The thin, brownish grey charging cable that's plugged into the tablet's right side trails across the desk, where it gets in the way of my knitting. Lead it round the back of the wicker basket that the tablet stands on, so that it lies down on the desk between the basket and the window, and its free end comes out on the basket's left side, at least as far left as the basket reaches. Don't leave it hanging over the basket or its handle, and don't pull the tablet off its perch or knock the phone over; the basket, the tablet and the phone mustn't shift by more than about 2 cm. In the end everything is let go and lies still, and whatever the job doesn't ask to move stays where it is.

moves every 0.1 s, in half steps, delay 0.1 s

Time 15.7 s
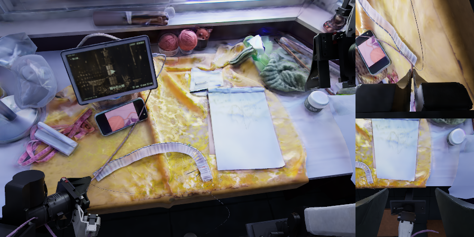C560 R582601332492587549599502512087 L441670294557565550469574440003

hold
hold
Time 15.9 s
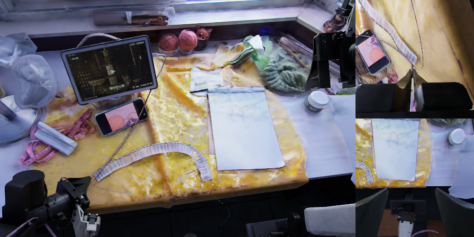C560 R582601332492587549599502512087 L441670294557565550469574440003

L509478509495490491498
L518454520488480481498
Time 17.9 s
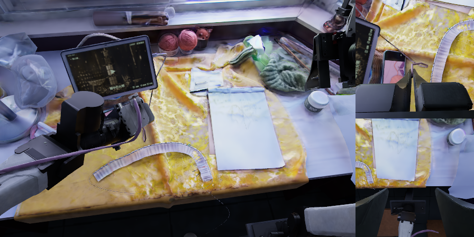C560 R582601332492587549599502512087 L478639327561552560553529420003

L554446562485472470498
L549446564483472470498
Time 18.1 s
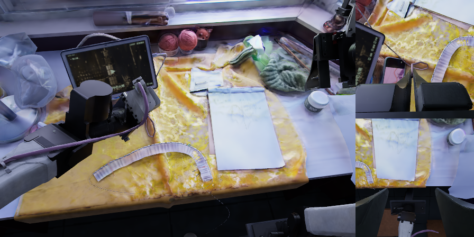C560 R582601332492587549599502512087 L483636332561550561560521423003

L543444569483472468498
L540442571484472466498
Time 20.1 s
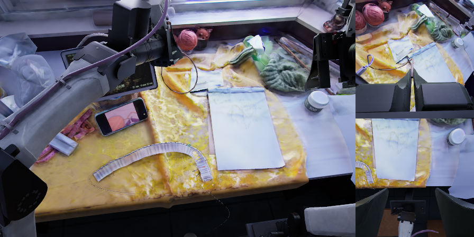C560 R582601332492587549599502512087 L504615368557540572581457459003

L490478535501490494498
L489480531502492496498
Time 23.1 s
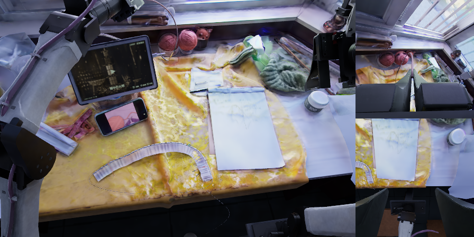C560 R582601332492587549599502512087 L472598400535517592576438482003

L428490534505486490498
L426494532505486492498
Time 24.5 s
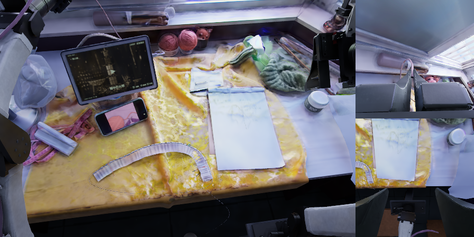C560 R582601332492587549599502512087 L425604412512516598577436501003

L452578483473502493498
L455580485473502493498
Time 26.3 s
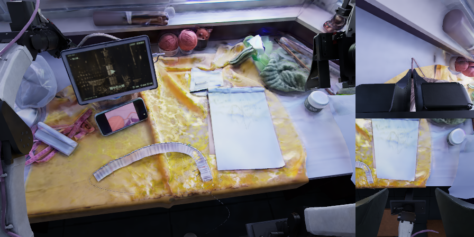C560 R582601332492587549599502512087 L412650406510561579573441536003

L501528492492496495498
L503532492490496495498
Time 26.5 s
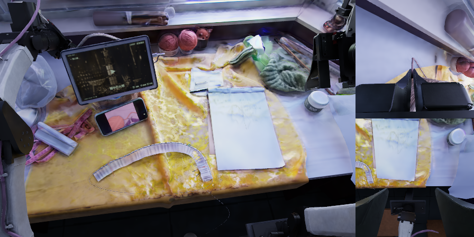C560 R582601332492587549599502512087 L412650406509561579573442536003

L503540490489496495498
L503546490487496494498
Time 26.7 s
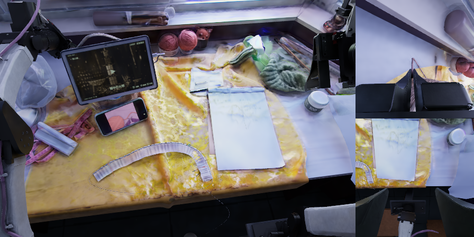C560 R582601332492587549599502512087 L412651407509561579573442537003

L503540490489496495498
L505530490490498495498
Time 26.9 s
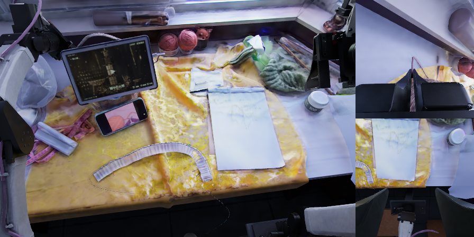C560 R582601332492587549599502512087 L412653406509563577572443538003

L505518492492498495498
L505516492494498495498
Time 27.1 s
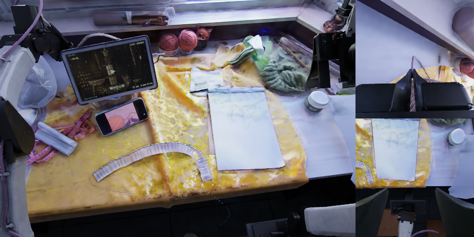C560 R582601332492587549599502512087 L412654406509563577572443538003

L505516492494498495498
L505516492494498495498
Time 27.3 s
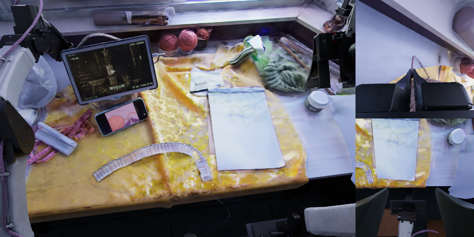C560 R582601332492587549599502512087 L412654406509563577572443539003

L505516492494498495498
L505516492494498495498
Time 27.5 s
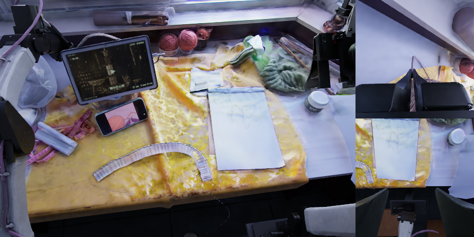C560 R582601332492587549599502512087 L412654406509563577572442539003

L505512492
L504506496
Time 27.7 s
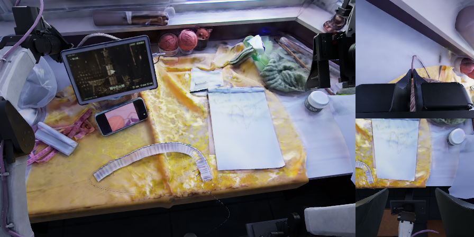C560 R582601332492587549599502512087 L412656405509565576571442541003

hold
L502494500
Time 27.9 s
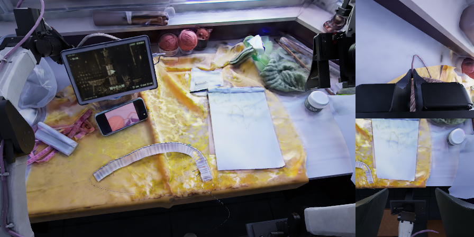C560 R582601332492587549599502512087 L412656405509565575570442542003

L502494500
L502494500
L502492500
L502492500
L502492500
L502492500
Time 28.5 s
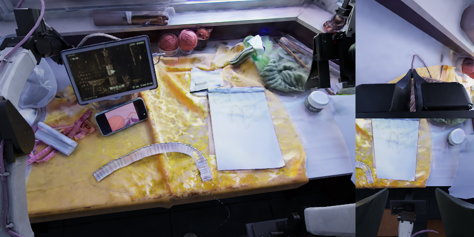C560 R582601332492587549599502512087 L412657405509566575570442542003

L502490502
L500490500
L500490502502502500532
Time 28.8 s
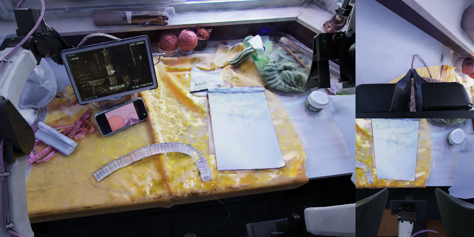C560 R582601332492587549599502512087 L412657405509565575570442542003

L500492500502502500532
L500490502502500500521
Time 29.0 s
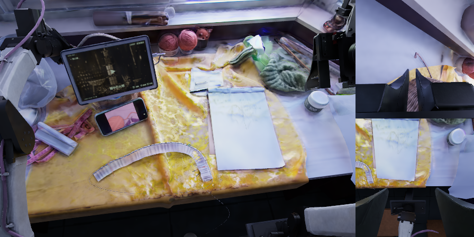C560 R582601332492587549599502512087 L412657405509565575570442542033

L500492502
L500490502
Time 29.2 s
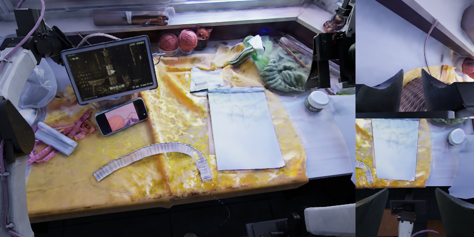C560 R582601332492587549599502512087 L412657405509565575570442542033

L500492502
L500492502
L498462500507508511500
L498434496514518520500
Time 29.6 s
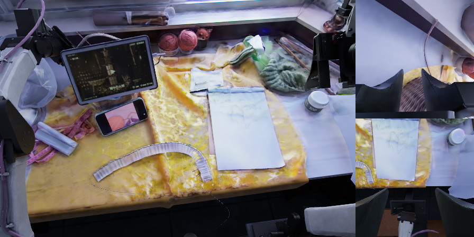C560 R582601332492587549599502512087 L412657405509566575571443542033

L496404496521524528505
L495382493527530533505
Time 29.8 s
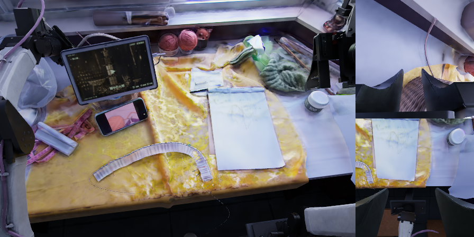C560 R582601332492587549599502512087 L411653405509564576575446537035

L497380488526532537511
L498396482522534541509
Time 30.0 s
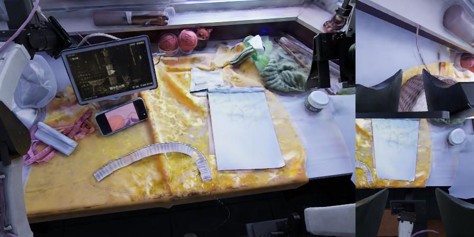C560 R582601332492587549599502512087 L411642404509559581582450527041

L497412473517534542516
L499422470513536544512
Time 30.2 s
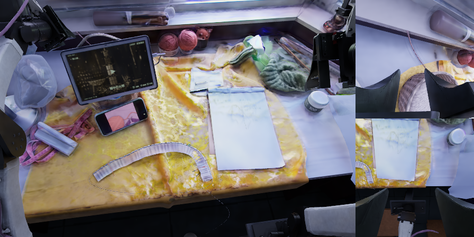C560 R582601332492587549599502512087 L410634403509555583588457519050

L500426466513536546518
L500424468513536546512
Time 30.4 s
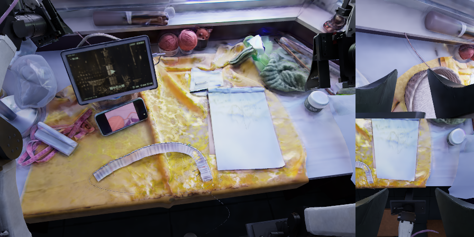C560 R582601332492587549599502512087 L410629400510554584593466511062

L500420466515536546518
L502420468515536546512
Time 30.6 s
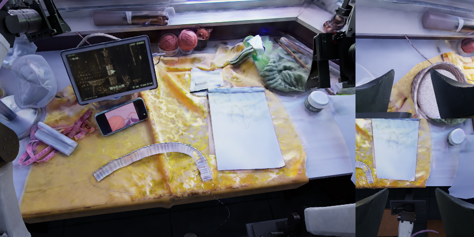C560 R582601332492587549599502512087 L410623397511553584597476503073

L502440478512528534507
L505462489510518521500
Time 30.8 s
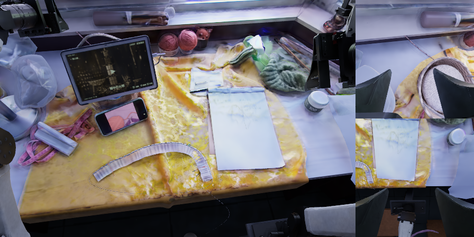C560 R582601332492587549599502512087 L409618395512552585599486495079

L506480497507512513500
L506490499503508506500
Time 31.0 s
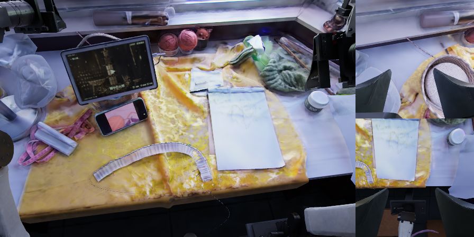C560 R582601332492587549599502512087 L409617395512551585599489493079

L506494499502506504500
L506492499502506502500
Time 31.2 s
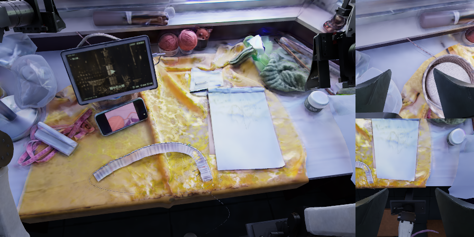C560 R582601332492587549599502512087 L409617395512551585599490492079

L504492498
L504492500
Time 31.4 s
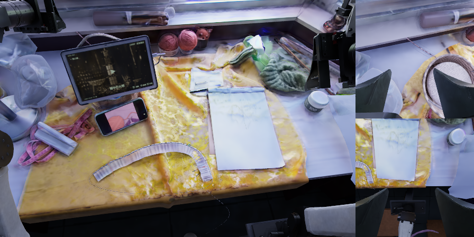C560 R582601332492587549599502512087 L409617395513551585599491491079

L504492500
L502494500
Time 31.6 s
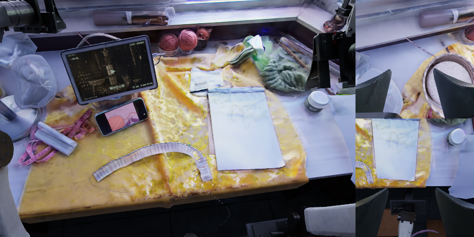C560 R582601332492587549599502512087 L409616394513551585599491490079

hold
hold
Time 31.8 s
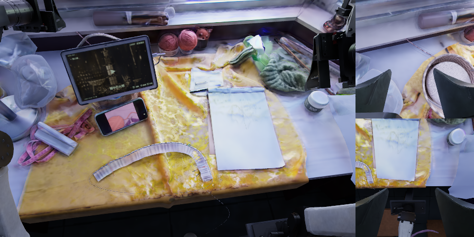C560 R582601332492587549599502512087 L410615394514550585599491489079

hold
L498524516503494490492
L499544530504488480492
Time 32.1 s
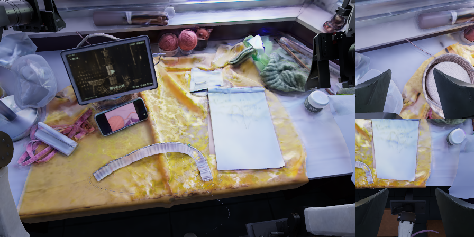C560 R582601332492587549599502512087 L409615396514547587599492489077

L500572532499484470486
L503586530496480463491
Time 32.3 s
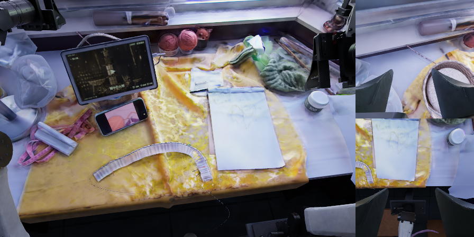C560 R582601332492587549599502512087 L410617399513543589599487491068

L500592532496478461487
L498598534494478459491
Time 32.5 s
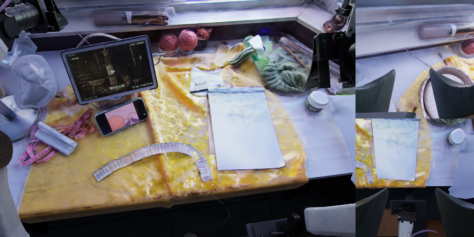C560 R582601332492587549599502512087 L410621402513539591598480495060

L496606536492478459486
L494622540491476457491
